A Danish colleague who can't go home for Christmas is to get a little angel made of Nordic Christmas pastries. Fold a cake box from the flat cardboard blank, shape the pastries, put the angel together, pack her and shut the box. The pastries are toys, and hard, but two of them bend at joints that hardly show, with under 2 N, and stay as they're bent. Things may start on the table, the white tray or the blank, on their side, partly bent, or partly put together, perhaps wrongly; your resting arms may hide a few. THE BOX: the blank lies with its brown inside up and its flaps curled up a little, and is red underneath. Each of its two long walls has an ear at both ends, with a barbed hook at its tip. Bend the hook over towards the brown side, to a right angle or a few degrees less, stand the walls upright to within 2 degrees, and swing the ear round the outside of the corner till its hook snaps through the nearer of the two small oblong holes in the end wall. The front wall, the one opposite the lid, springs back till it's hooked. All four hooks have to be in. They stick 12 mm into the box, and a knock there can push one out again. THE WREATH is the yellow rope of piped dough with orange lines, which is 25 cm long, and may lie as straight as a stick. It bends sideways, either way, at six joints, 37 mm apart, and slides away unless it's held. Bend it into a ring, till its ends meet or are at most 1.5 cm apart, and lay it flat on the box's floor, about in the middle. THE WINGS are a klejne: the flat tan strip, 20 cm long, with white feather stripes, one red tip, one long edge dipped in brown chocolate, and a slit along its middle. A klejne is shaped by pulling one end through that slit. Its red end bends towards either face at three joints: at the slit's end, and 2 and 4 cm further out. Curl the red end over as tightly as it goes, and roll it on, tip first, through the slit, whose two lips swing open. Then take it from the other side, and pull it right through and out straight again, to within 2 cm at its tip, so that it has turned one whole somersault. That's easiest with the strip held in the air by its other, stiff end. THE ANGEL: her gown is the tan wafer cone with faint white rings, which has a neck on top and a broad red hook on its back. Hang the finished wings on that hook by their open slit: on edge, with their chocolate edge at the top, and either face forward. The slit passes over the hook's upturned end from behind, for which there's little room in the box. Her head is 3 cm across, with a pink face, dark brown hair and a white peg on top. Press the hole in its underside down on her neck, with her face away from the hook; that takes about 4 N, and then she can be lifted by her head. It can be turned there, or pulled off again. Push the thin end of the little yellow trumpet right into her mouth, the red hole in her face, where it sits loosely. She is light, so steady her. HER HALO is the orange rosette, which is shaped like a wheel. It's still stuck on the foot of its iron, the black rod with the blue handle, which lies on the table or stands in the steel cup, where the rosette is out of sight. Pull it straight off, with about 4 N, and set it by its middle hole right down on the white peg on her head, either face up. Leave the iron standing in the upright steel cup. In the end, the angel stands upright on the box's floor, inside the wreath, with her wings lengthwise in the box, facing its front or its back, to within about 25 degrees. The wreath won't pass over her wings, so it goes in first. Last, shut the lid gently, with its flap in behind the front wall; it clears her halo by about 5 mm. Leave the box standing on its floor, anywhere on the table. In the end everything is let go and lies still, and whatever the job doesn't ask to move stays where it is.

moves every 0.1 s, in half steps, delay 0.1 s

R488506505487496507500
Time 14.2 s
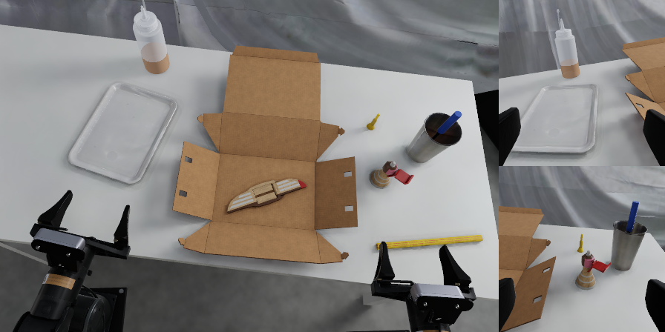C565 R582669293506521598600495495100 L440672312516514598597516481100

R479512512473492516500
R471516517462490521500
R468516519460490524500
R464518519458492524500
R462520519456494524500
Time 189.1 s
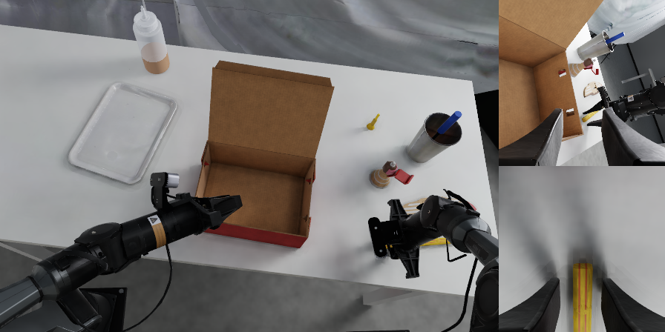C565 R588716303494600499491500600031 L502668312583532546549418469031

hold
hold
hold
hold
hold
hold
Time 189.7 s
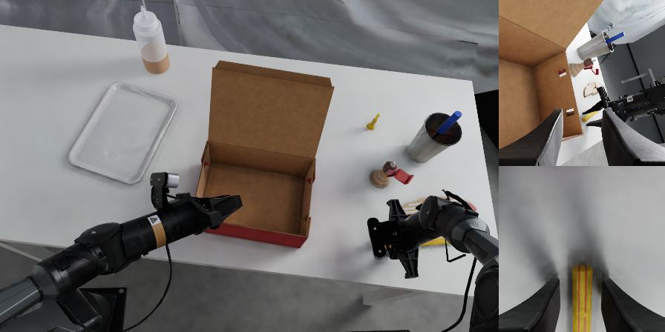C565 R588716303494600499491500600031 L502668312583532546549418469031

hold
hold
hold
R500500500500502500469
R500500500500502500469
R500500500500502500483
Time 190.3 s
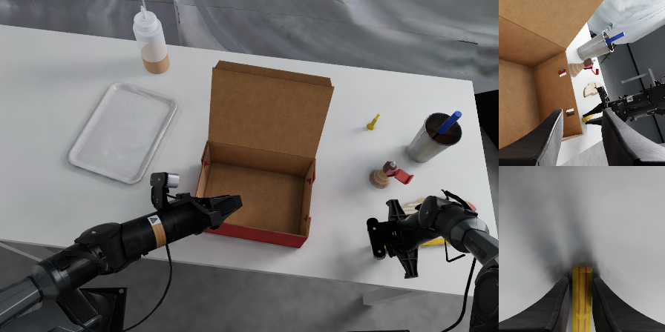C565 R587716303494600499490500600015 L502668312583532546549418469031

R500498500500500500488
R500498500500500500488
R500500500500500500488
R494456503500504500490
R488414505500506502490
R465406515501514508490
R446420523501522512490
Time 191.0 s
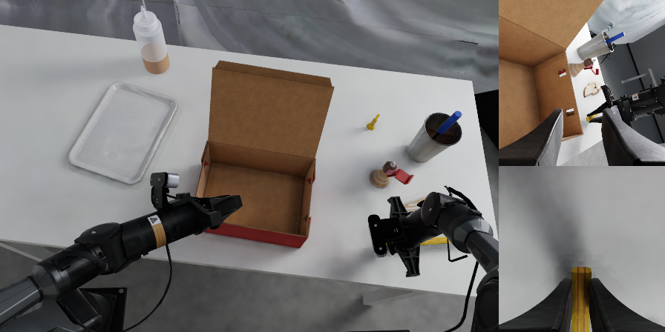C565 R586708304493600499493500600013 L502668312583532546549418469031

R434440524499528514490
R428446526499530516490
R426446531502532518490
R428446530502530518490
R428444530502532518490
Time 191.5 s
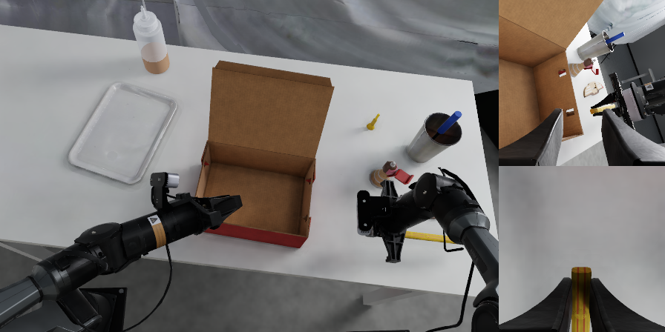C565 R573700309483599500510502600013 L502668312583532546549418469031

R426444531501532516490
R428444530501530516490
R428442530502530518490
R426442531502532518490
R428444530502530518490
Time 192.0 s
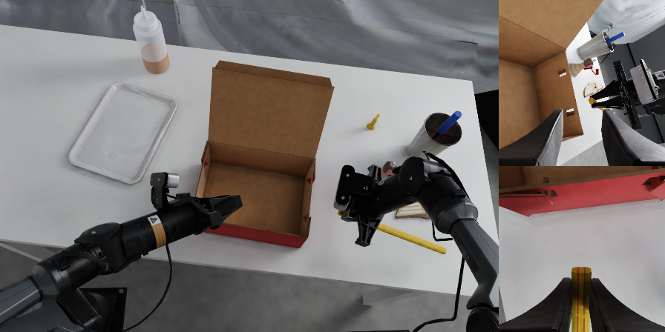C565 R558692315474596504530504595013 L502668312583532546549418469031

R426442531500532518490
R426442531500532518490
R428446528500530518490
R428448528500530518490
R426450531500530518490
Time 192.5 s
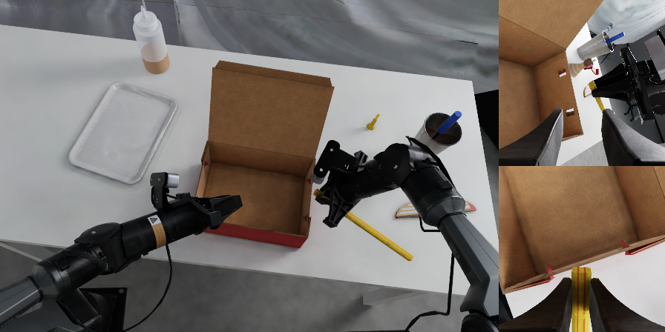C565 R544682321465593511548508587013 L502668312583532546549418469031

R429450532500530518490
R427448535500532518490
R427446539502532518490
R429448538502532518490
R429446538502532520490
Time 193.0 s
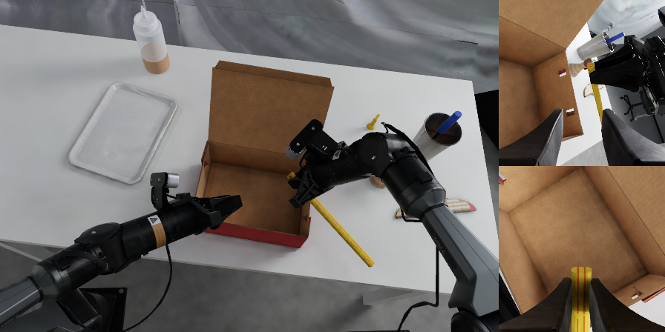C565 R528673327457589518565516575013 L502668312583532546549418469031

R427446539502534520490
R429444536504532520490
R431444536504532518490
R441450535503528516490
R449454533503526514490
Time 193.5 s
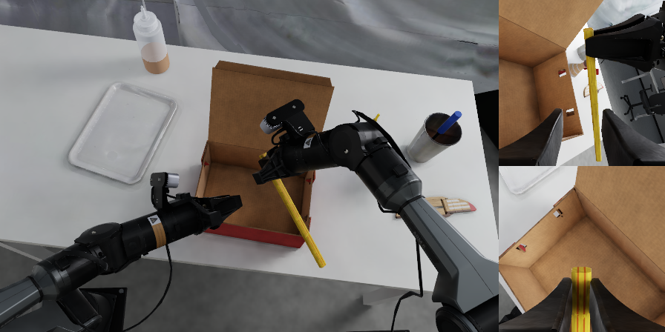C565 R514666332452584525575524561013 L502668312583532546549418469031

R458460528505520512490
R472468523505514508490
R478470522505512508490
R480472520505512506490
R482472520507510505490
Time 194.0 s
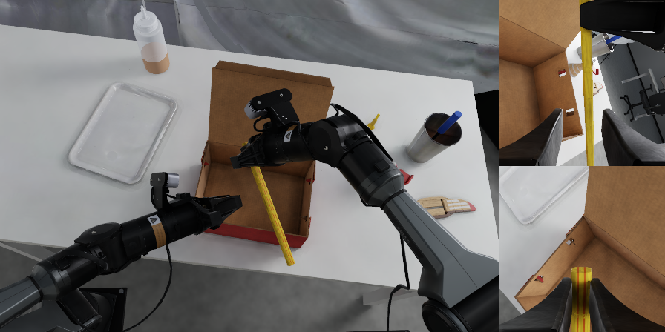C565 R507662336451582530580530552013 L502668312583532546549418469031

R483472518507510505490
R485472517507508505490
R485472515507508505490
R485472515507508505490
R489476515506506503490
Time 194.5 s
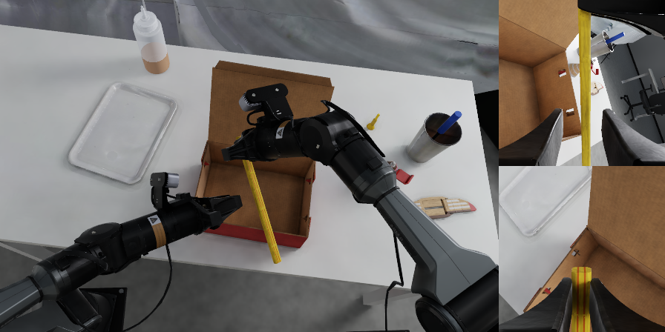C565 R503660337450581532582532547013 L502668312583532546549418469031

R493480515506504503490
R497482512506502503490
R499482510506502501490
R501482510508502501490
R501482510508502501490
R501482510506502501490
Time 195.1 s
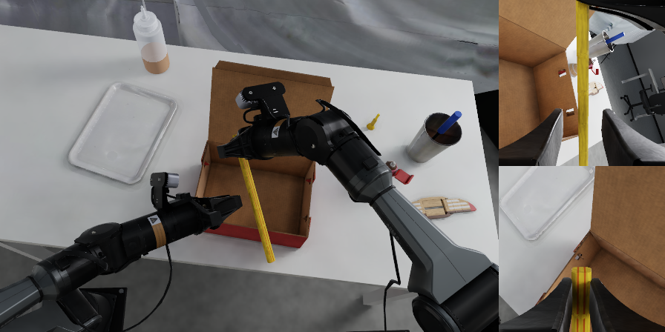C565 R502659338450580534583532546013 L502668312583532546549418469031

R501482508506502501490
R501482508506500501490
R501482508506500501490
R501482508506500501490
R501482508506500501490
R501482508506500501490
R501482508506500501490
R499482506506500501490
R499482506506500501490
R501484506
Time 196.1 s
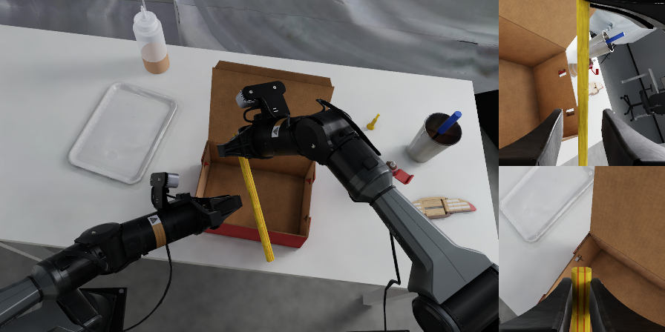C565 R502659338450580534583532545013 L502668312583532546549418469031

R501486506
R501486506
R501486506
R501486506
R501486506
R500488504
R500490502
R500494502
R500494502
R500494502
R500494500 L514504505500498498500
R500494500 L527508510500496496500
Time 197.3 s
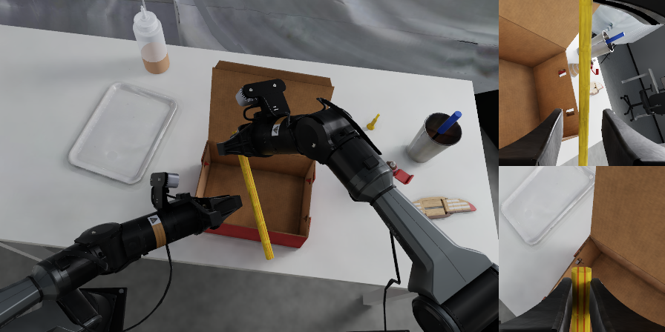C565 R502658339450579535583532546013 L502668313583532546549418469031

R500494500 L527506510
R500494502 L527500510
R502494502 L527496510
R500494500 L527494508
R500494500 L520492504
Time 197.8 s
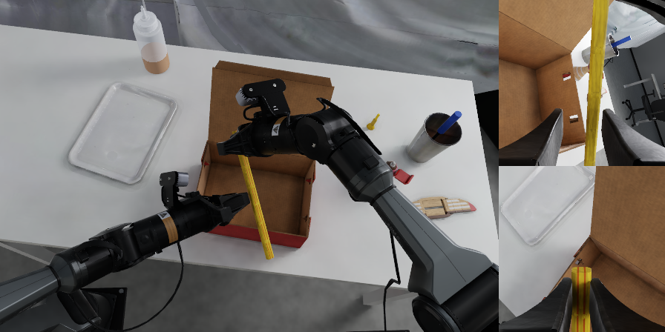C565 R502658339450579535583532546013 L506672315581533548550418472031

R500494500 L520490504
R502494500 L522492504
R500494500 L524492504
R500496500 L522492504
R500494500 L518490502
